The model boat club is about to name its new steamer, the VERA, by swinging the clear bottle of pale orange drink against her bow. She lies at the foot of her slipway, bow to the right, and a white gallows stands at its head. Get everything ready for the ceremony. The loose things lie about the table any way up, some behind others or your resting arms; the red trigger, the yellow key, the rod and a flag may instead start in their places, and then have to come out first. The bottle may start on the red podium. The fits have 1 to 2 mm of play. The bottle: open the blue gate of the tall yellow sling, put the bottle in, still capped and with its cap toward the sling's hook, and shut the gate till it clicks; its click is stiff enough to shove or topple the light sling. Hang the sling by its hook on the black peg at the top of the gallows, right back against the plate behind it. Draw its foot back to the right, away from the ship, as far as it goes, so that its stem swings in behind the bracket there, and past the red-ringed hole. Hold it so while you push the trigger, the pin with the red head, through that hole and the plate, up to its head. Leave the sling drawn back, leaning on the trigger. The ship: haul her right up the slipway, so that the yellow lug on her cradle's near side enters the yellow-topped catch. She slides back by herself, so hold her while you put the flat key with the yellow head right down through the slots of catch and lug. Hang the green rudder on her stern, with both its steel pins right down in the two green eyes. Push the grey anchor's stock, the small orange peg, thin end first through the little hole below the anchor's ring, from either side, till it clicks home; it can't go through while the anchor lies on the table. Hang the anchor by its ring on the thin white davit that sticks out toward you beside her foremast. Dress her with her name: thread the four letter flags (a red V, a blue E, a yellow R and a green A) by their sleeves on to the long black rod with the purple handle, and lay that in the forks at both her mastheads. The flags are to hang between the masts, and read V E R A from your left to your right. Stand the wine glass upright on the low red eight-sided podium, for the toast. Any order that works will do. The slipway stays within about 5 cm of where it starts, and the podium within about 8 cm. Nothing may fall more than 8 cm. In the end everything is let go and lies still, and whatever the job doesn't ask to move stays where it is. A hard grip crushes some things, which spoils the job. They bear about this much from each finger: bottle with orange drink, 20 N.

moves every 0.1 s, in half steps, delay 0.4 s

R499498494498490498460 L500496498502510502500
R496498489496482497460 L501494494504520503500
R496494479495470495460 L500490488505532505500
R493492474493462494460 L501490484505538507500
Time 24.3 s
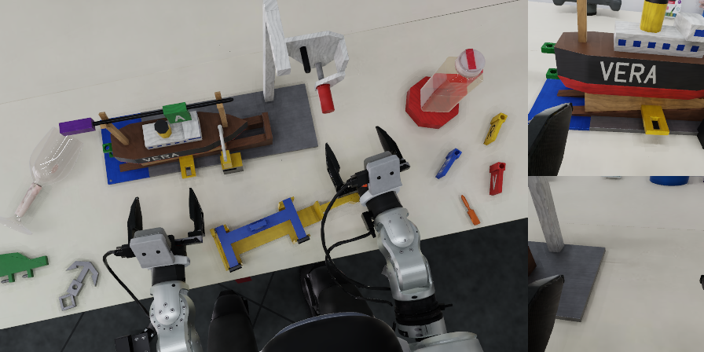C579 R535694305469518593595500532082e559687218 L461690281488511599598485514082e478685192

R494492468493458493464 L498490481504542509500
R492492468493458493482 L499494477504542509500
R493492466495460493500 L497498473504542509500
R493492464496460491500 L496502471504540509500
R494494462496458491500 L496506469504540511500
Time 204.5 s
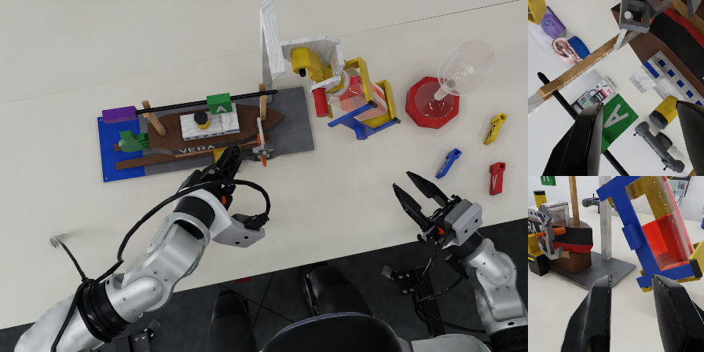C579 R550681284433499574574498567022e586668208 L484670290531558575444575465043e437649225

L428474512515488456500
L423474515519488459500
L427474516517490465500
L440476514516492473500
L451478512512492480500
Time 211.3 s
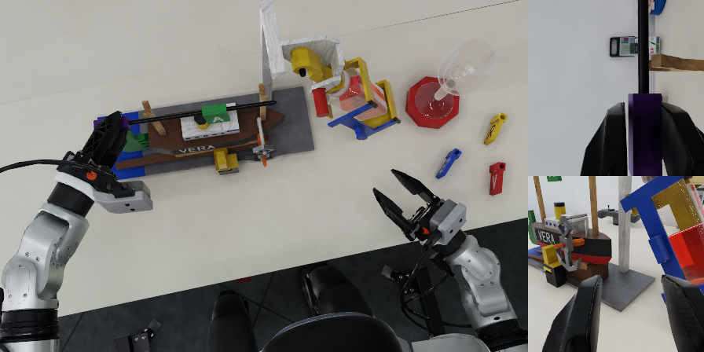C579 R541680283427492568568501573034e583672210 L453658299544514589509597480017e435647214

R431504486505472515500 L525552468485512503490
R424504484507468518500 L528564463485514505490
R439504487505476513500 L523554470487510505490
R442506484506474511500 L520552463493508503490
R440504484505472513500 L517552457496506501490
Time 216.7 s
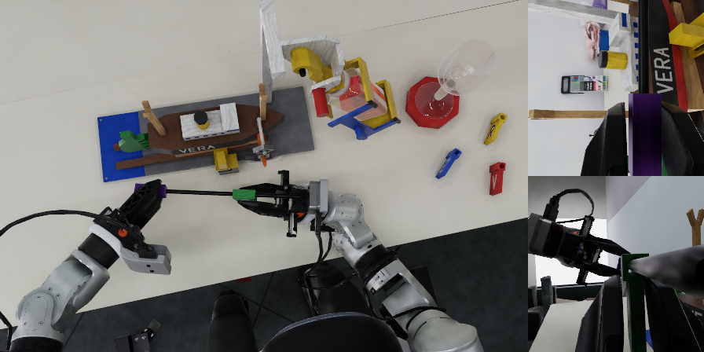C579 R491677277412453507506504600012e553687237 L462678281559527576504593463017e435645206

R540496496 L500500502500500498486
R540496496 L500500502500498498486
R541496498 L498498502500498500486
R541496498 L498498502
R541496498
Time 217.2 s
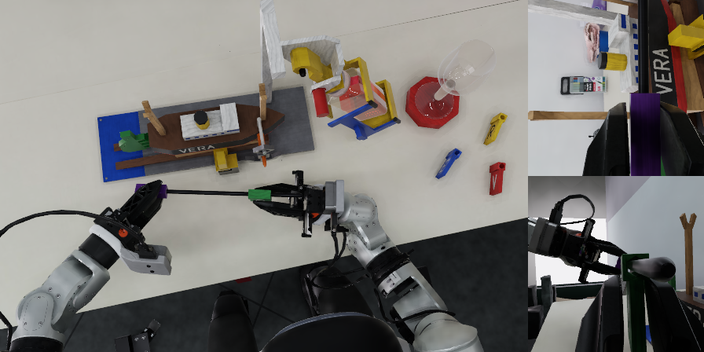C579 R497677277412453508507504600012e557686236 L462678281559527576504593463015e435645206

R542496496
R542494496
R539496498
R535496499
R529498500e524490501
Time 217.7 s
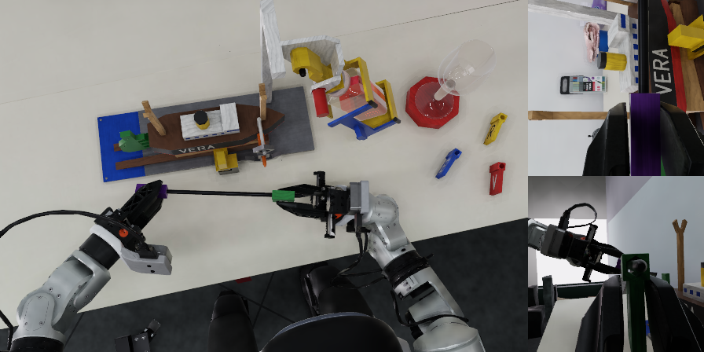C579 R505677277412453508507504600012e563686234 L462678281559528576505593463015e435645206

R521498498e520492502
R517498497
R516498499
R519500498
R521500498
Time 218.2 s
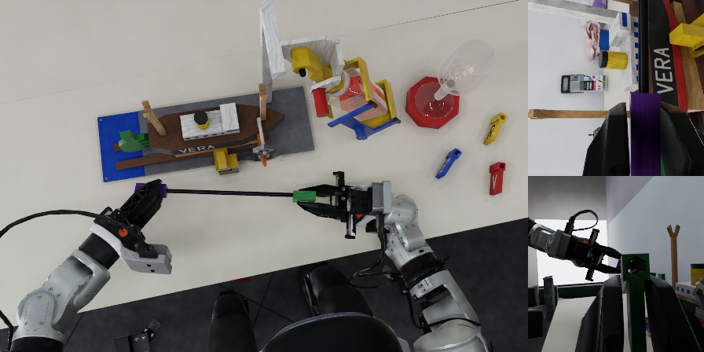C579 R512676277412453507506504600012e567684233 L462678281559527576505593463015e435645206

R521500498
R514498501
R509496504 L503502496
R505498503 L503502496
R505498503
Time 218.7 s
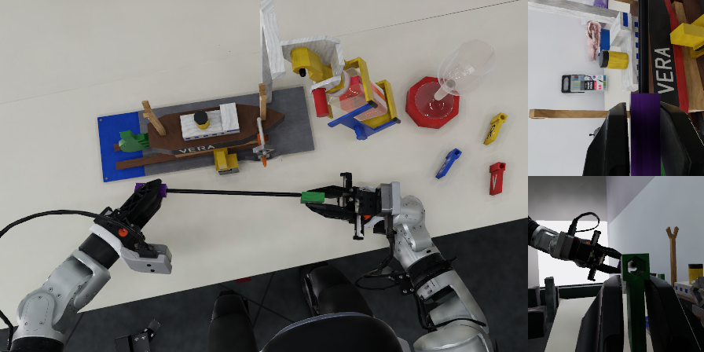C579 R515676276412453507506504600012e569683233 L462678281558527577505593463015e435645206

R506498501
R504498501
hold
hold
hold
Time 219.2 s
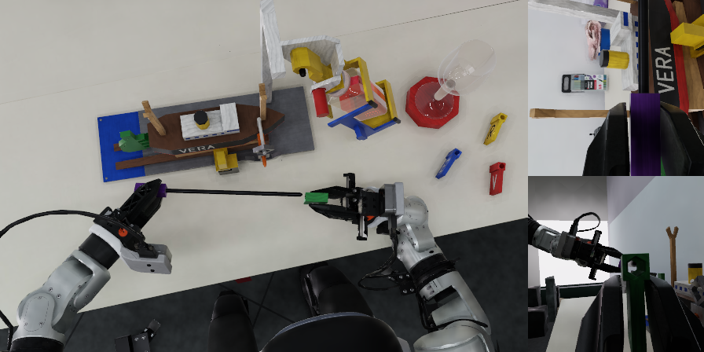C579 R516676276412453507506504600012e570683233 L462678281558527577505593463015e435645206

hold
R508508500498504491490
R515514499493510484490
R523524499489516473490
R525528497486518467490
R529532500485520464490
R528530502487520465490
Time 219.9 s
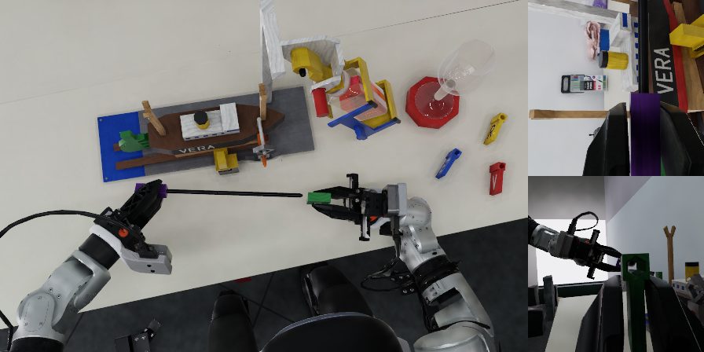C579 R518677276411455510508505600012e572682231 L462678281559527576505593463015e435645206

R530530504487522465490
R532530504487522463490
R534530505485522462490
R535530507486520460490
R541530508485520462490
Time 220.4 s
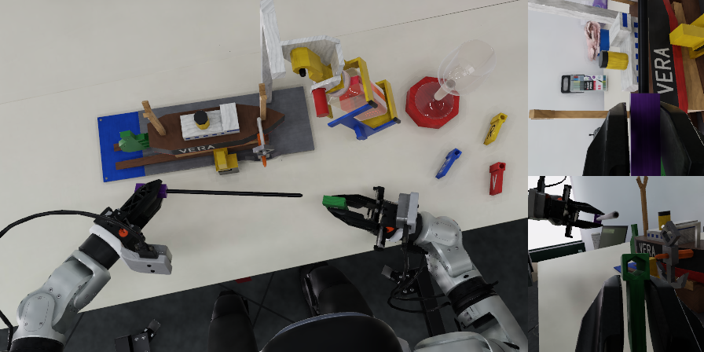C579 R525684276406481527525513596012e582676224 L462678281559527576505593463015e435645206

R545530509485520462490
R549528508485522462490
R553526509484520460490
R557524510483520462490
R559524512481520463490
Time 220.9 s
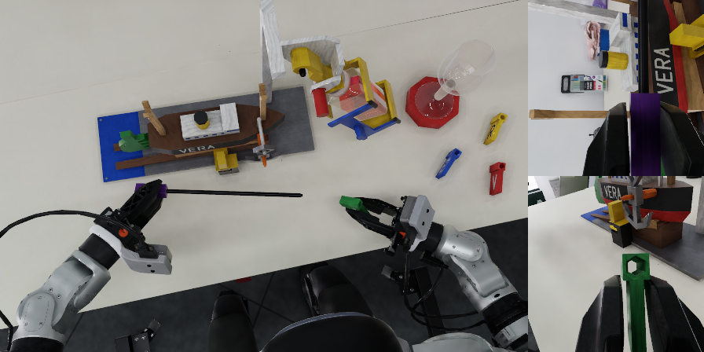C579 R533691276411514542544514589012e590666219 L462678281559527576505593463015e435645206

R563524511481520463490
R565522511481520461490
R569522510481520461490e510442520
R571520511479518463490e507446524
R569518510481516465490
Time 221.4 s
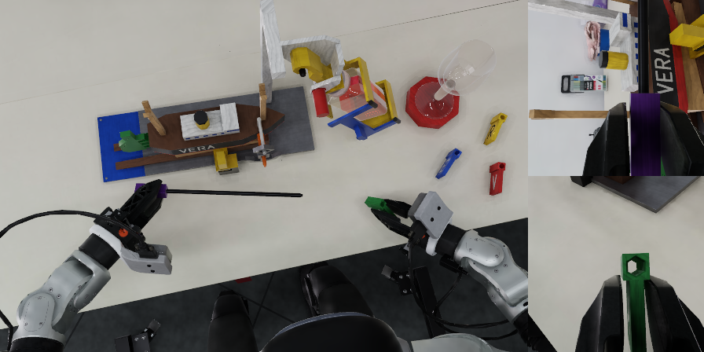C579 R545698277426545549560511580012e595654218 L462678281559527576505593463015e435645206

R563514511484516470490
R557512512487514473490
R539508510493510482490
R535506509495508487490
R535506507495508487490
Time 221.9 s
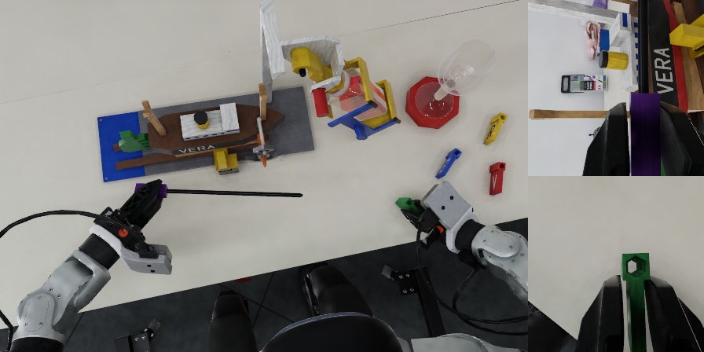C579 R558703277448571547570505571012e597643223 L462678281559527576505593463015e435645206

R537506508495508485490
R533506509497508487490
R533504509497506487490
R531504508496506489490
R531504508497506487490
